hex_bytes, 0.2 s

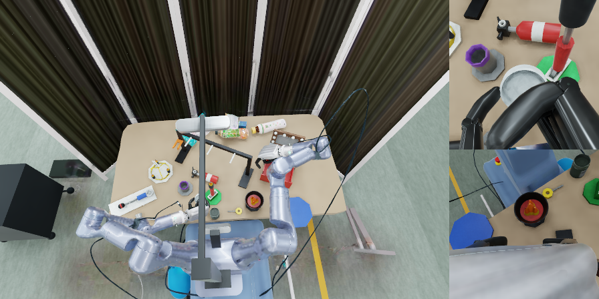R 185 1096 495, -12 84 -54, -88 16 45, 48, tips -12 88 135, -25 122 153, -27 73 96, -43 81 86, -57 79 69. L -139 1197 371, -6 77 63, 98 16 -10, 52, tips 24 79 132, 44 121 147, 37 72 85, 53 78 76, 67 77 62. Camera 1331, -1 88 48, 100 1 0

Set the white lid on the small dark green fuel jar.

92B8D07DA81E94C807762800800800800800800800800800800800800800800800861816797826932860FBE800800800800800800800800800800800800800800800
